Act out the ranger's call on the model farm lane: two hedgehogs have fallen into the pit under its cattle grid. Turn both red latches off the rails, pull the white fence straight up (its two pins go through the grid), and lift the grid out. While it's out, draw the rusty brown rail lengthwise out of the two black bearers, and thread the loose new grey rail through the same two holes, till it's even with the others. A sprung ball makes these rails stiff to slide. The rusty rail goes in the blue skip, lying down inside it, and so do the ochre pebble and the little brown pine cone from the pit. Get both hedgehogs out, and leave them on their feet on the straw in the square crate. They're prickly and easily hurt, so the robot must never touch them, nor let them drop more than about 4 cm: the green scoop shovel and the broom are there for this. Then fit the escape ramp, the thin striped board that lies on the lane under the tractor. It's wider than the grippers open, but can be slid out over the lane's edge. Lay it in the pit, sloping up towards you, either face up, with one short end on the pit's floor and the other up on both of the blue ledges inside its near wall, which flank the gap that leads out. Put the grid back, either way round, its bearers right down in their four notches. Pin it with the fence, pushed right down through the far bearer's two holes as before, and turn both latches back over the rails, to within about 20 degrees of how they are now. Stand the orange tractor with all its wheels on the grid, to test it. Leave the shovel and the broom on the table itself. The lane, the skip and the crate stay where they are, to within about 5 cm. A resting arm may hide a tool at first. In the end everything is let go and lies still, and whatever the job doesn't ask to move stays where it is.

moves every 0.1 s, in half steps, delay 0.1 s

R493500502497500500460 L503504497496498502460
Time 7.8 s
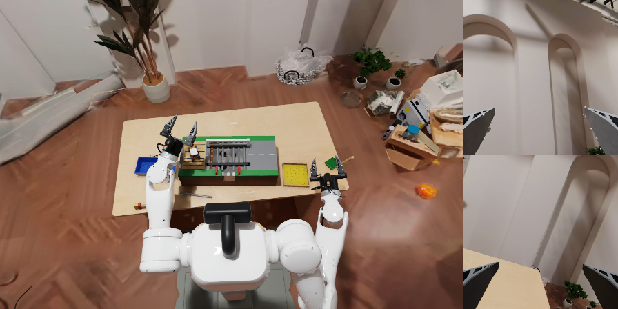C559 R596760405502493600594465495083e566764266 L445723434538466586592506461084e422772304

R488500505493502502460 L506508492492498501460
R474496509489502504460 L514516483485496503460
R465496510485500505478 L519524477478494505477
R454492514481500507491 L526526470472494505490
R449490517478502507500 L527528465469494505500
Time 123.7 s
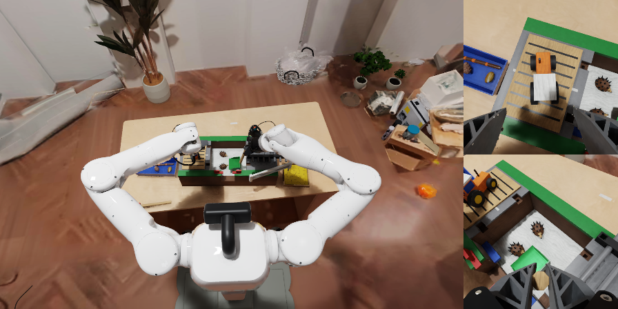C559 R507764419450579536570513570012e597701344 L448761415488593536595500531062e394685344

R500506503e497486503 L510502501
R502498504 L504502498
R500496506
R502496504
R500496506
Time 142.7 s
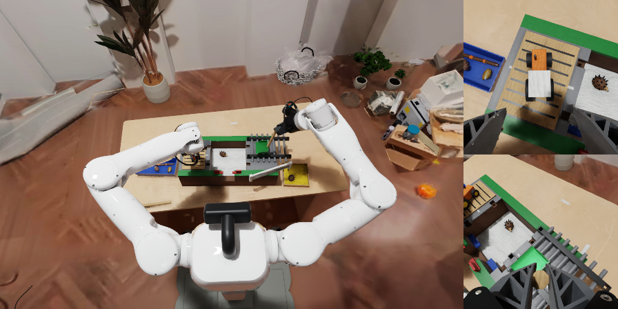C559 R538740428450579536570513570012e603699335 L450761414488593535595500532062e395685345

R454510508e482482524
R457514511e481480523
R449520520
R433528519
R458518512499498502490
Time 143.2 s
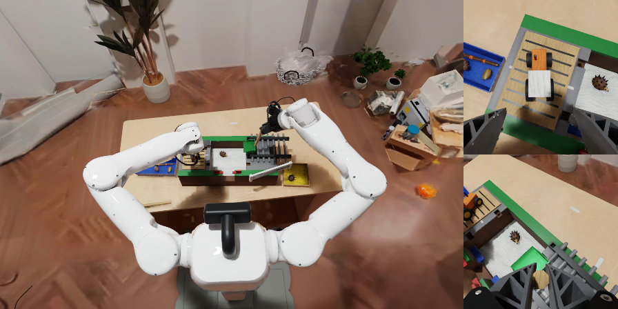C559 R524744432450579536570513570012e597697343 L450761414488593535595500532062e395685345

R460520513
R452530522e468486531
R442536516e463484534
R463540516
R471542512
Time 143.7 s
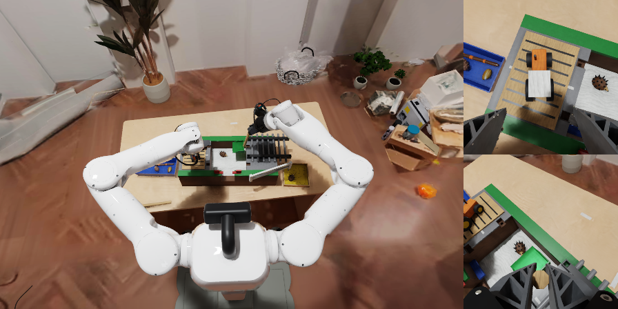C559 R511751436449578535569514571012e590696350 L450761414488593535595500532062e395685345

R478544507
R486526504
R494522500e492490506
R499524502e493488505
R502524501
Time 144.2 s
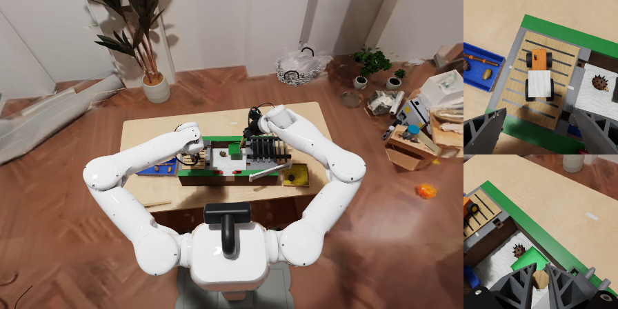C559 R507759438449578535569514571012e587697353 L450761414488593535595500532062e395685345

R499518502
R497516500
R498514499
R500514500
R500514500
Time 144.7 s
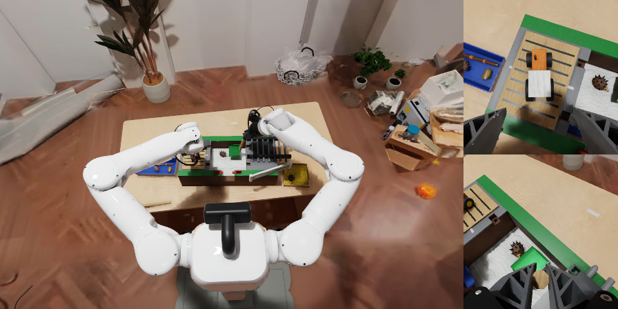C559 R507763438449578535569514571012e586698354 L450761414488593535595500532062e395685345

R500516500e495494503
R500510500e495492503
hold
hold
hold
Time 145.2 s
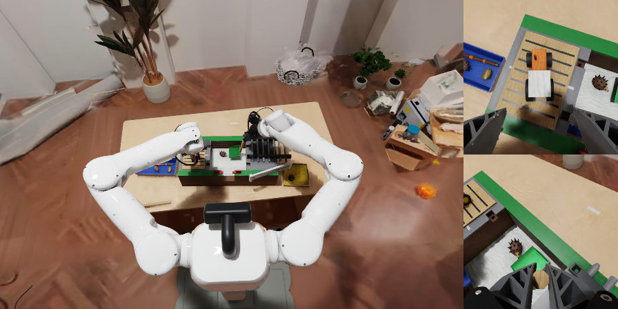C559 R507765438449579535569514571012e586697354 L450761414488593535595500532062e395685345

hold
R499506502
R499512502
R500514500
R500514500
R500516500
R498516499
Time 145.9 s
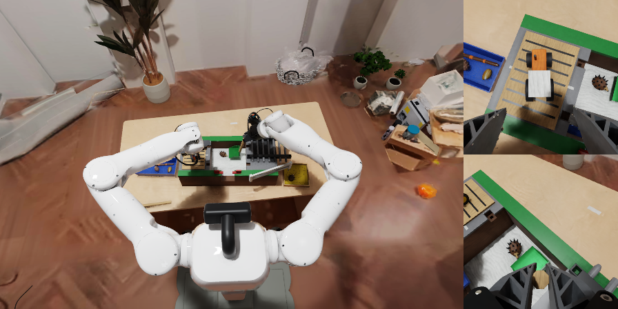C559 R507767438449578535569514571012e586698355 L450761414488593535595500532062e395685345

R500516500
R500514500
R501514498
R501514498
R501516498
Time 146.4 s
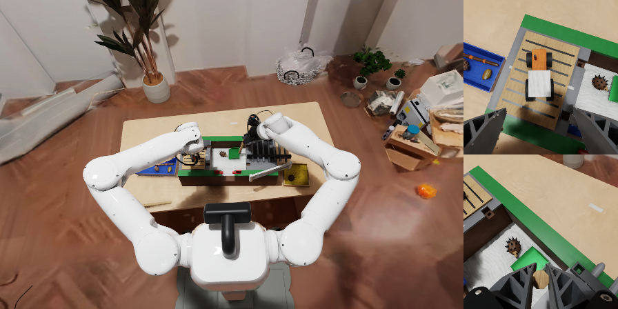C559 R507771438449578535569514571012e585699355 L450761414488593535595500532062e395685345

R500516500
R500516500
R502516501
R503518500
R500500500500500500490
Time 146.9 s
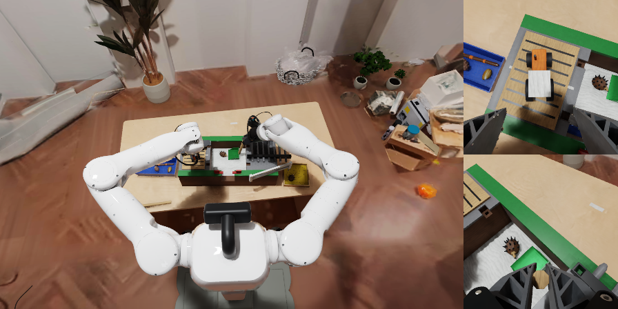C559 R506773439448578536569514571012e585700355 L450761414488593535595500532062e395685345

R500500500
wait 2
R496502499
R490502499
R479502497
R470502495
R463502494
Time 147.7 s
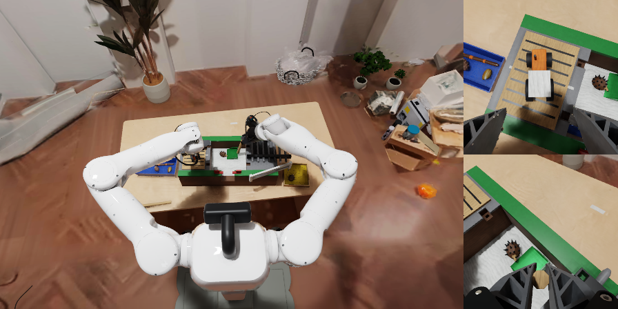C559 R504773439449578536570513571012e583700356 L450761414488593535595500532062e395685345

R458502493498500499490
R461502493
R464502493
R470502495
R471502497
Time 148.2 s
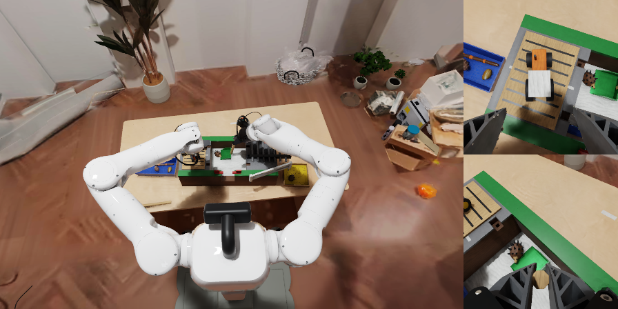C559 R495772438449578536570513570012e579701359 L450761414488593535595500532062e395685345

R476502498
R477502499
R474502499
R474502499
R476502498
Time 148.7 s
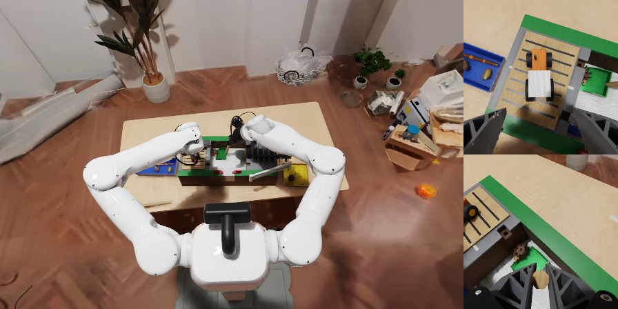C559 R489772438449578536570513570012e575701362 L450761414488593535595500532062e395685345

R477502499
R486502498
R491502498
R504504498499500507490
R511506499498500514490
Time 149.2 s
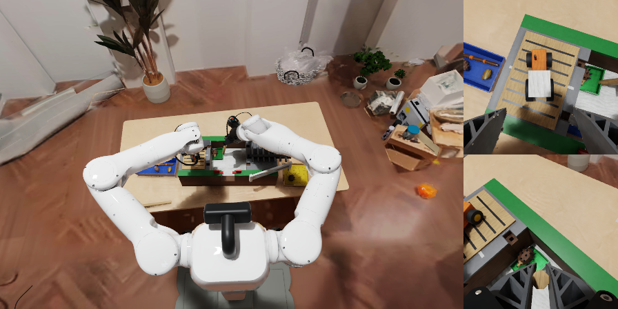C559 R485772438448578536569514571012e573702362 L450761414488593535595500532062e395685345

R521508500499502517490
R524508500500500518490
R525506498502500520490
R525502498500500518490e534526479
R521486497500500513490
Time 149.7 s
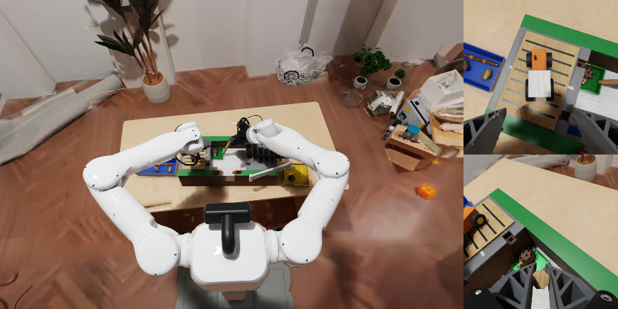C559 R490774438436568536566525571012e580705359 L450761414488593535595500532062e395685345

R517470501499502510490
R516444500
R518428500
R516416503
R517416501
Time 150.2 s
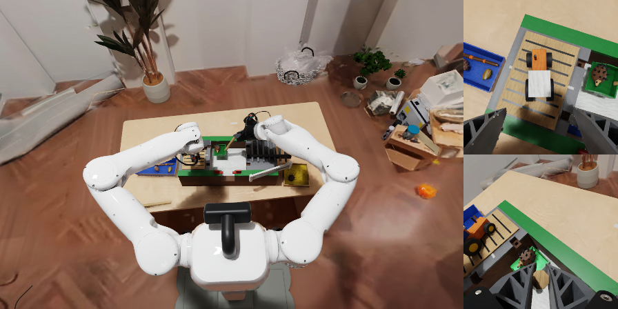C559 R496763438433565535565529570012e586704355 L450761414488593535595500532062e395685345

R513434500
R509454502e509496492
R504480498e505504497
R500492500
hold
